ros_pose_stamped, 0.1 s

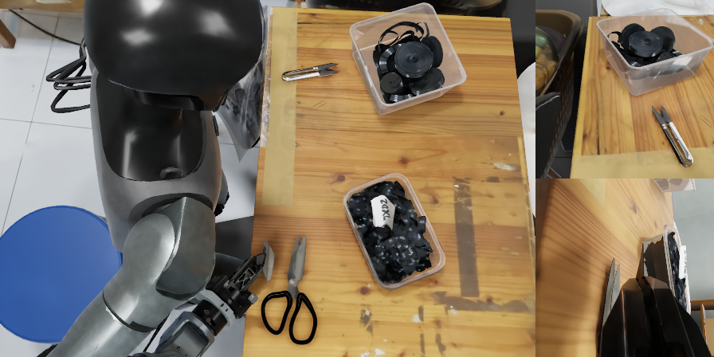R 82 -131 54, 75 60 -28, 43 -12 90, 1. L 158 281 182, 91 -33 -24, -34 -94 1, 82. Camera 71 -239 853, 6 28 -96, 98 -20 0
right_pose: {position: {x: 0.0817, y: -0.1308, z: 0.0544}, orientation: {x: 0.471, y: 0.647, z: 0.579, w: 0.155}}
right_gripper: {position: 0.0005}
left_pose: {position: {x: 0.1578, y: 0.2811, z: 0.1815}, orientation: {x: 0.777, y: -0.131, z: 0.606, w: 0.111}}
left_gripper: {position: 0.0818}

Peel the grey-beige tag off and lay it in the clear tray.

right_pose: {position: {x: 0.0827, y: -0.1302, z: 0.0574}, orientation: {x: 0.473, y: 0.644, z: 0.582, w: 0.152}}
right_gripper: {position: 0.0000}
left_pose: {position: {x: 0.1578, y: 0.2810, z: 0.1816}, orientation: {x: 0.777, y: -0.132, z: 0.606, w: 0.111}}
